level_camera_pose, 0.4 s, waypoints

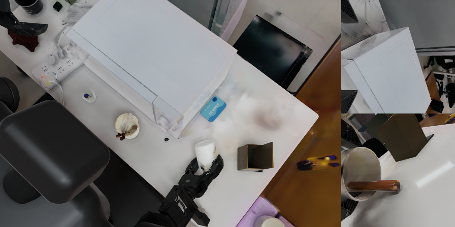R 137 1071 132, 54 39 75, -68 73 11, 78. L -347 776 509, 76 60 26, 33 -2 -94, 108. Camera 1124, 0 97 26, 100 0 0
R534768283554539575432573511078 L413694377576560526533498406108

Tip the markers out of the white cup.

R533766288554538575427566518067
